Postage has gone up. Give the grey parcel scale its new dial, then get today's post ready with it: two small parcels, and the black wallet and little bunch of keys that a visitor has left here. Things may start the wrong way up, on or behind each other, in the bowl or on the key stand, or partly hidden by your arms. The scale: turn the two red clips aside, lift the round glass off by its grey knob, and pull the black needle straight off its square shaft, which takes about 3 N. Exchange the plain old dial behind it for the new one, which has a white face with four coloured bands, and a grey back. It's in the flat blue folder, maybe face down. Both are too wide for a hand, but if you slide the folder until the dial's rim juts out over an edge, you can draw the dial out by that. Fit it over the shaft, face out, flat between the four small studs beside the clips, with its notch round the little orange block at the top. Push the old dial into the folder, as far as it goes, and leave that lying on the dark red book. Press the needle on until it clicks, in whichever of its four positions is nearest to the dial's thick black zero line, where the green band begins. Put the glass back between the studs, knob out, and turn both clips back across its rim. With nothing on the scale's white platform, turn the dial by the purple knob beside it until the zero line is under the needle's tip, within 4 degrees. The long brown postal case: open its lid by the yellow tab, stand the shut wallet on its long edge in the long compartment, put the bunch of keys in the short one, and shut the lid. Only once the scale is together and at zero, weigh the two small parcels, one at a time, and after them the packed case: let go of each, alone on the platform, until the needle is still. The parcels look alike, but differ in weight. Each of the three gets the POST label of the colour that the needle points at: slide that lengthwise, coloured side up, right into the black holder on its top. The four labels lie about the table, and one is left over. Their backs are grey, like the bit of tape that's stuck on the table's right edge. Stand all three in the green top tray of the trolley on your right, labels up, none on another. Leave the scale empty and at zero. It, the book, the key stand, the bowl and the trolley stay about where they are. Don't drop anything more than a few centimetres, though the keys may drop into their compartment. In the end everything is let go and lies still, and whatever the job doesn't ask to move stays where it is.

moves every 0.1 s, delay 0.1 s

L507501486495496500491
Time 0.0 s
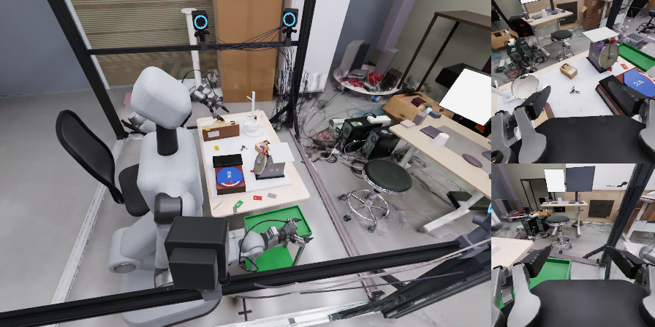C545 R574744385589529536537500407101e420734330 L469706561579558478475498403100e353681509

L515502472490492500491
L521504453483492500478e487502484
L525503442479492501483e485493485
L524508439478493506474
L526507438478494509483
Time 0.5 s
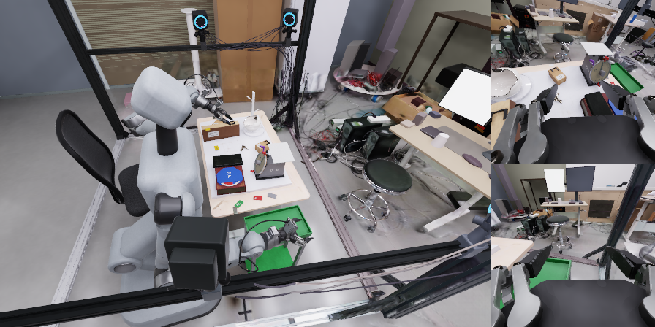C545 R574744385589529536537500407101e420734330 L479705544582552476490471405076e350679505

L527513441479493515474e499413523
L529514443481491517482e514422528
L534516445483491518474
L537516446483491518483
L542513451484491515482
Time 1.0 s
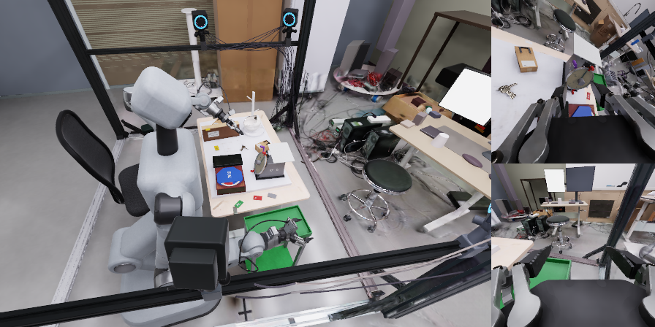C545 R574744385589529536537500407101e420734330 L496710518574560471519439423039e354649516

L544513456486491513490
L540514464488494509494
L536513471489496506500
L527512483492497504500e532511518
L520510489494498502500e524510512
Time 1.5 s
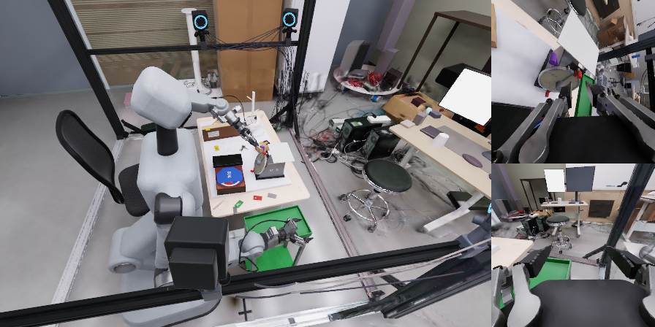C545 R574744385589529536537500407101e420734330 L516716500567565465540428443026e375649532

L511504496497499501500
L503502499
hold
hold
hold
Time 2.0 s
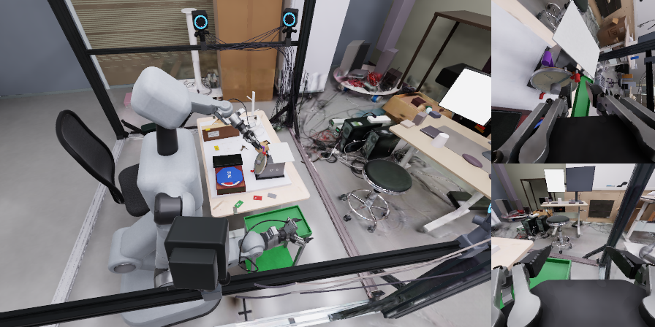C545 R574744385589529536537500407101e420734330 L520718498567565463541427446026e380651535

L507506497
L515511493502501501500
L515513492
L513512494502501501500
L506508498501500501474
L502503499500500500474
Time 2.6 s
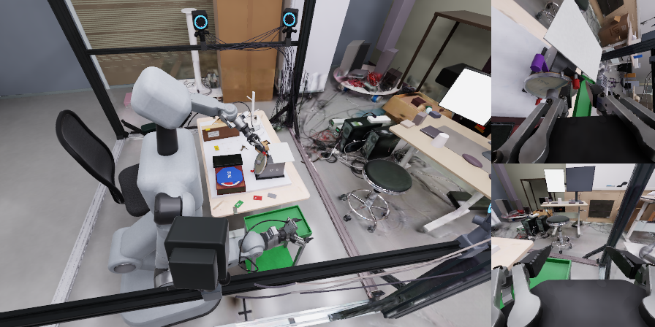C545 R574744385589529536537500407101e420734330 L525721496566566464541428444026e388652538

L501499499500500499484
L501498498500500499488
L501498498500500500488
L501498498499500500488
L501498499509505501490
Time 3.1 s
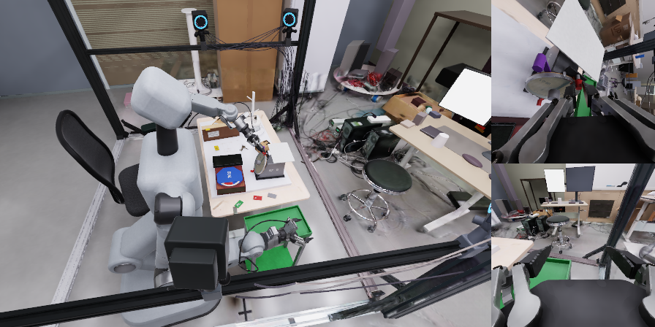C545 R574744385589529536537500407101e420734330 L525723496565567465542429443013e390652538

L501499499519510502490
L500499499529514503490
L500499499535516504490
L500499499537518504490
L500499499537518505490
